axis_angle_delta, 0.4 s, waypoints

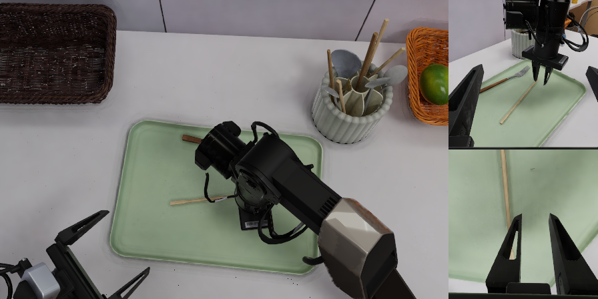R 271 -8 65, 3 4 -100, -99 -16 -3, 24. L 169 171 235, 66 -75 5, -76 -66 2, 96. Camera 71 27 925, 33 2 -94, 5 -100 0

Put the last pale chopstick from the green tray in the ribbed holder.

right position: 3.3 -0.1 -4.3; rotation: 0.70 0.65 -0.29 0.9; gripper: 2.3
left position: 0.0 0.0 0.0; rotation: 0.11 0.90 -0.43 0.1; gripper: 9.6
